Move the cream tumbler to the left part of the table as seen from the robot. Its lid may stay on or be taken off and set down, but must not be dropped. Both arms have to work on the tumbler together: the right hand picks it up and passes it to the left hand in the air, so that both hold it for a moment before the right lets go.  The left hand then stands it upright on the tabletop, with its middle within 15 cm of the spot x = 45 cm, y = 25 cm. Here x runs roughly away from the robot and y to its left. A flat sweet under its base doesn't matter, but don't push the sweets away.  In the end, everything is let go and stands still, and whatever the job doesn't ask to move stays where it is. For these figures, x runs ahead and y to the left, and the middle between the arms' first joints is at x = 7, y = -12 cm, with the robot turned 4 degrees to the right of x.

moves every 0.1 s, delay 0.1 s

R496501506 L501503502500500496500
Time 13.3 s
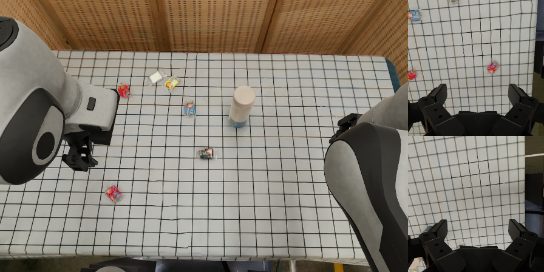C569 R570642286498600501487501401085e559557168 L445642296499600501492501400085e434557178

R492503513 L502507504500500492500
R485505525500499500500 L504513508499500486500
R482507532500498500500 L506517511499499482500
R477508541500498500500 L509521515499499477500
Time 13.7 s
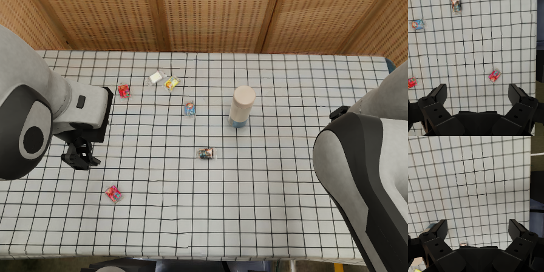C569 R566644292498600501489501401085e560554175 L446645298513599501493502400085e432556181

R474510546499498499500 L509523517499500474500
R471512549499498499500 L510525517499500472500
R472513548499498500500 L509524519499499472500
R474513547500498500500 L509523518499499472500
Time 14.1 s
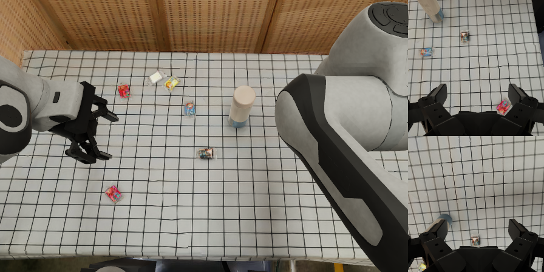C569 R555648310499600500492500400085e560550196 L450654304549587499495502400085e427552195

R474515547500498500500 L509523519499499472500
R473518547500498499500 L509522519498500472500
R474519546500498499500 L508522519499499472500
R477518542500498499500 L507521518499499475500
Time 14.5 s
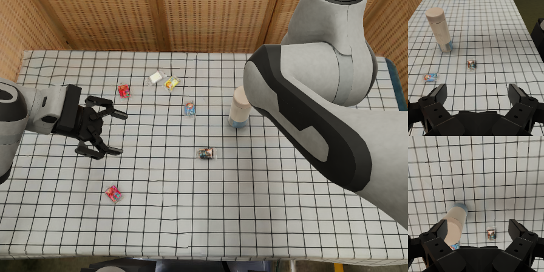C569 R544655329499600500496500400085e559551217 L454663310579561498498501400085e427551220

R479518538 L505520517500499477500
R484516529499499499500 L505514514500500481500
R487515525500498499500 L502512512500500484500
R491509516 L502507507500500490500
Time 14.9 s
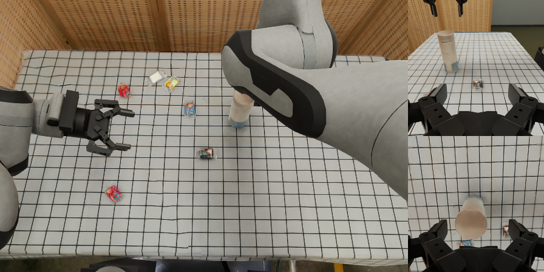C569 R536663343500600500498500400085e558555233 L456671316594534499499500400085e435557248

R494506511 L501505505500499493500
R498503505 L501502503500499497500
R499501503
hold
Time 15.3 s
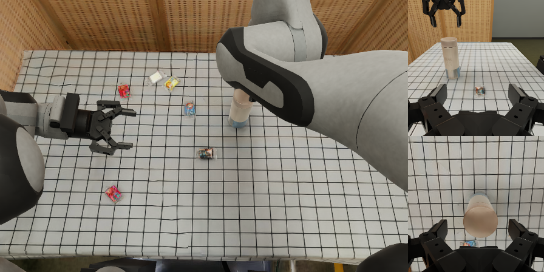C569 R534665346500600500499500400085e557557238 L457673317597526499499500400085e436562257

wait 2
R496507499
R492513497
R491525496
R494533497
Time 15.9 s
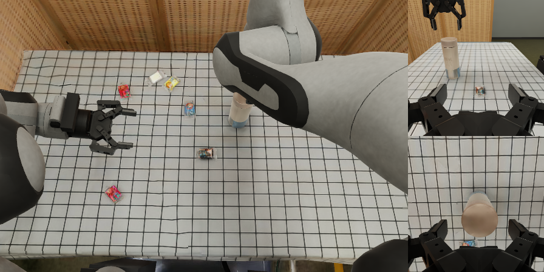C569 R532668346500600500499500400085e557558239 L457673317597526499499500400085e436562257

R498535499
R500532501
R501522501
R501516501
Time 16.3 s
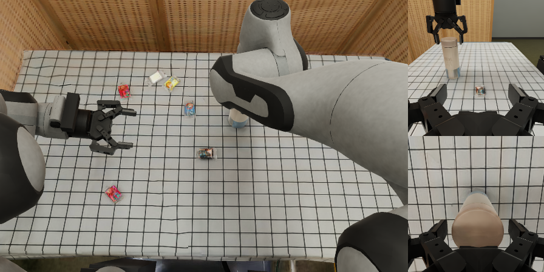C569 R531681345500600500499500400085e556561244 L457673317597526499499500400085e436562257

R500510500
R500507500
R501503500
hold
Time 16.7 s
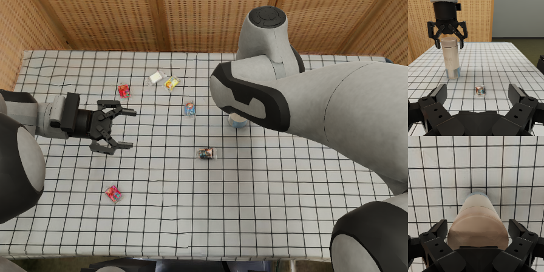C569 R531685345500600500499500400085e556562246 L457673317597526499499500400085e436562257

hold
hold
R500500500499500500460
R500500500499500500460
R500500500499500500460
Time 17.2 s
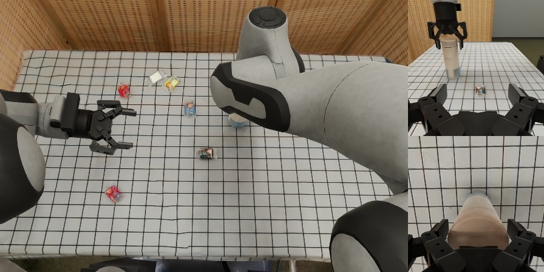C569 R531685345500600500499500400077e556562246 L457673317597526499499500400085e436562257

R500500501500500500460
R500500500500500500460
R500500500500500500460
R500493500500500500460
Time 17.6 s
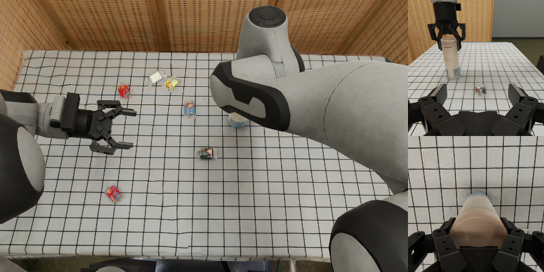C569 R531685345500600500499500400061e556562246 L457673317597526499499500400085e436562257

R500485500500500500460
R495470498
R491461495
R471464484
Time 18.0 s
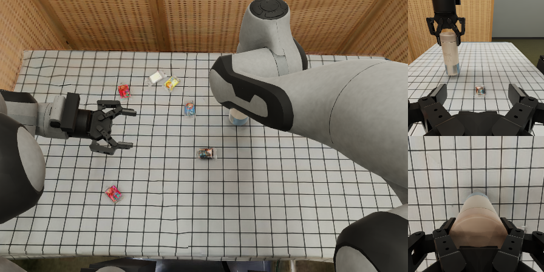C569 R530678345501600500499500400061e556560243 L457673317597526499499500400085e436562257

R456472476
R442487469
R443494469
R447499470
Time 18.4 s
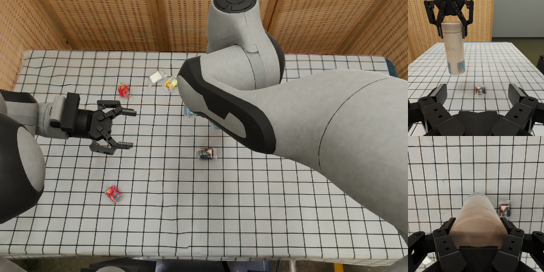C569 R511669335501600500499500400061e552557235 L457673317597526499499500400085e436562257

R446497472
R449496473
R454496475
R465497481
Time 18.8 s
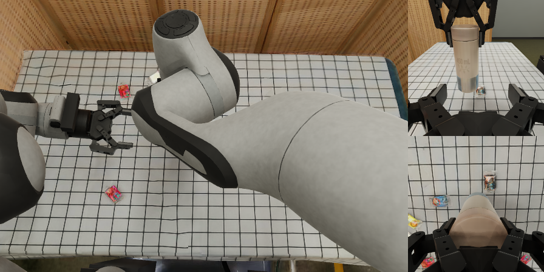C569 R491668324500600500499500400061e548556232 L457673317597526499499500400085e436562257

R470497486
R480498492
R486499494
R495499498
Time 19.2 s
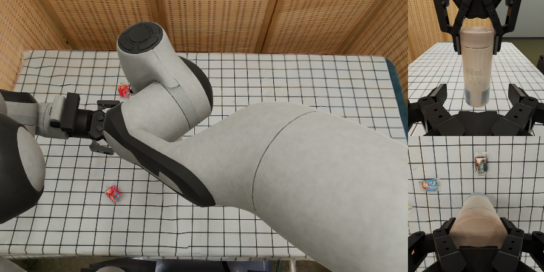C569 R477668317500600500499500400061e545556232 L457673317597526499499500400085e436562257

R499498500
R500498501
R500498501
hold
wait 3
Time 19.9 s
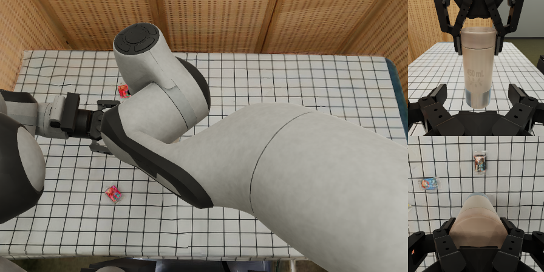C569 R477668317500600500499500400061e545557232 L457673317597526499499500400085e436562257

hold
hold
L508501500
L517503499
L533507499
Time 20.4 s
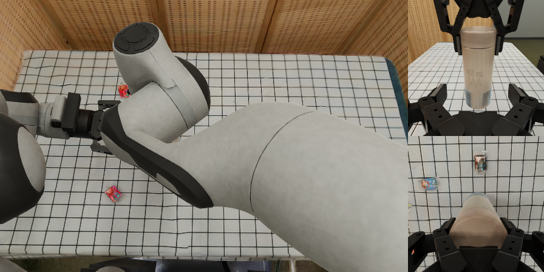C569 R477668317500600500499500400061e545557232 L459673317597526499499500400085e436562257

L542509498
L540510499
L533509499
L521505500
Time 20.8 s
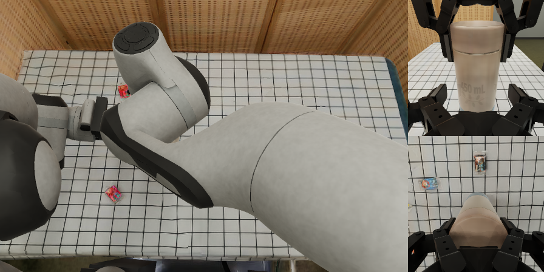C569 R477668317500600500499500400061e545557232 L474677317597526499499500400085e441562256

L517504500
L511502500
L507501500
L503501499500501500460
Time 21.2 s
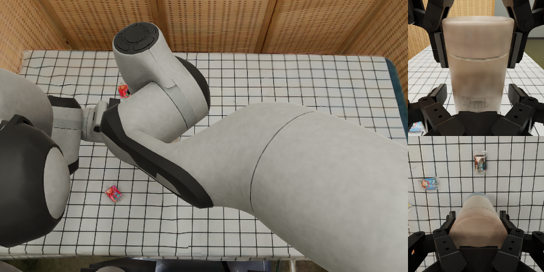C569 R477668317500600500499500400061e545557232 L480678317597526499499500400085e442562256

L501500499500501500460
L501500500500501500460
L500499500500500500460
L500499499500500500460
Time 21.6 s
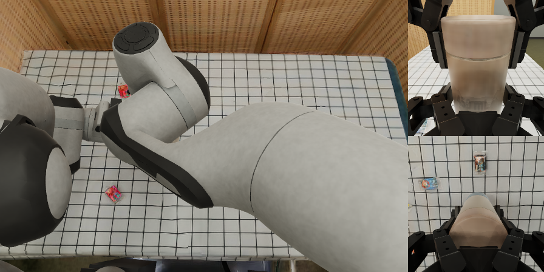C569 R477668317500600500499500400061e545557232 L481679317597526499499500400062e443562256

L500499499500500500460
L501499499500500500460
L501499499500500500460
hold
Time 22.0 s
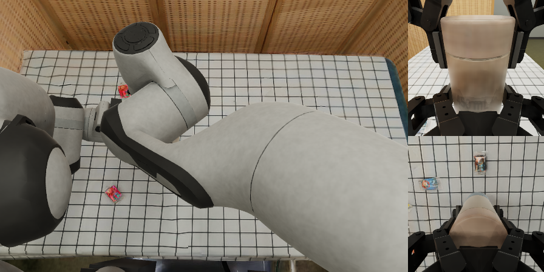C569 R477668317501600500499500400061e545557232 L481679317597526499499500400060e443562256

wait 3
R500500500500500501524
R500500500500500501524
R500500500500500501524
R501501500500499500517
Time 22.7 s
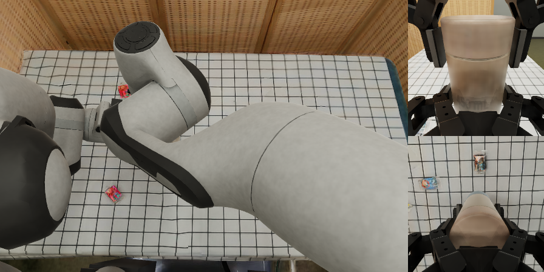C569 R476667317500600500499500400072e545556232 L481679316597526499499500400060e443562256

R503492499499499500508 L492499502
R505484499 L487500501
R513469499 L476500500
R520462499 L468501498
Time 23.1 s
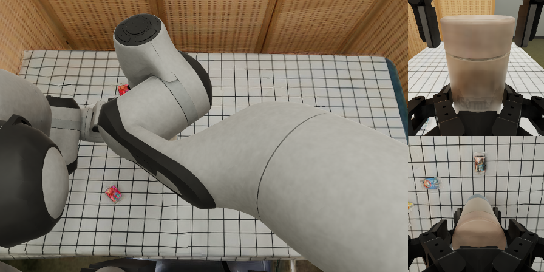C569 R478662317499600499499499400085e547555229 L478678317596526500500500400060e442562256

R540464497 L458501496
R555470495 L453501494
R560482494 L446501489
R554486493 L442502486
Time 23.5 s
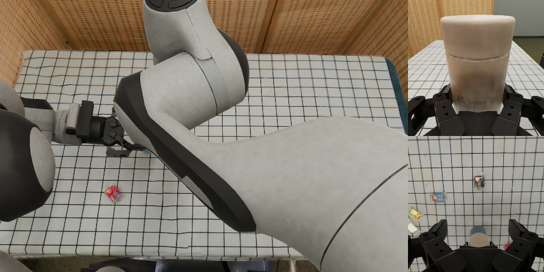C569 R495648316500600499499499400085e552551218 L461679315596526500500500400060e436564259

R541491494 L441503483
R536492496 L442503484
R524495497 L443504484
R517497497 L442505484
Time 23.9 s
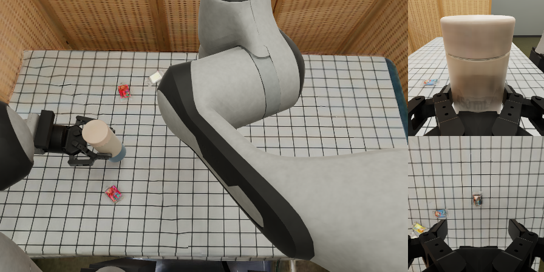C569 R511643315500600499499499400085e556550208 L437680309596527500500500400060e428568264

R507500498 L452514486
R503501499 L462523489
R501502499 L480528494
R501502499 L489527496
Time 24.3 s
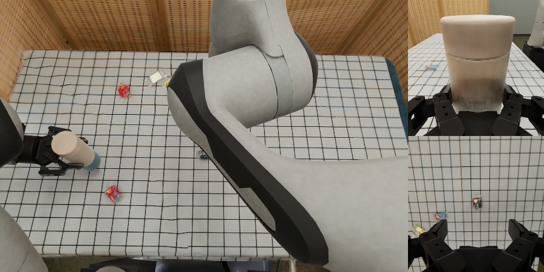C569 R514642315500600499499499400085e557549206 L418687304596527500500500400060e419575270

R501502499 L495519499
L497516500
L498511500
L499508500
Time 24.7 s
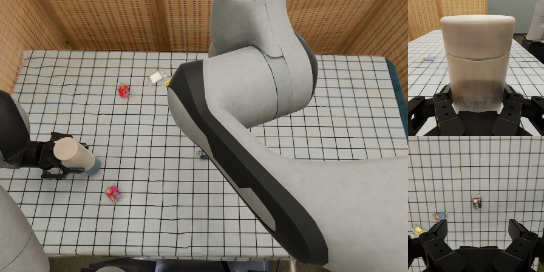C569 R514643314500600499499499400085e557549206 L416695303596526499499500400060e416582275

L499505500
L499504500
L500503500
hold
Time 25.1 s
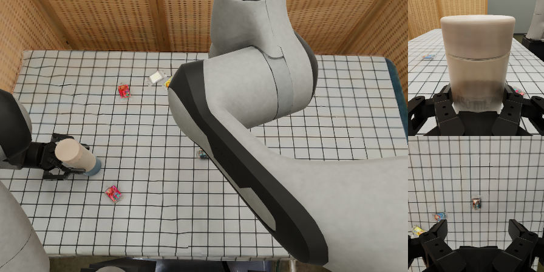C569 R514643314500600499499499400085e557549206 L416696303596526499499500400060e416583276

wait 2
L500502500
L500502500
L500502500
L500502500
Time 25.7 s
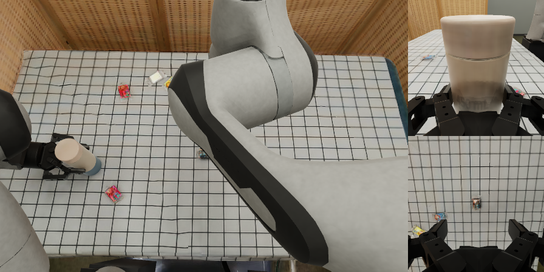C569 R514643314500600499499499400085e557549206 L416696303597526499499500400060e416584276

L500502500
L500502500500500500525
L500502500500500500525
L500502500500500500525
L500500499500500500518
